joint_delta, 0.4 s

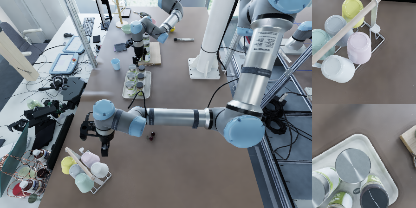R joints 34 -15 58 -93 112 95, 534 119 158, 0 0 -100, -51 -86 0, 88. L joints -90 -101 -79 -107 -131 -18, 630 830 244, 21 7 -98, 11 -99 -5, 88. Camera 363 1110 1018, 3 -57 -82, -100 -4 -1

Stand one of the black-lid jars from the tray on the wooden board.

R492488481533495507486
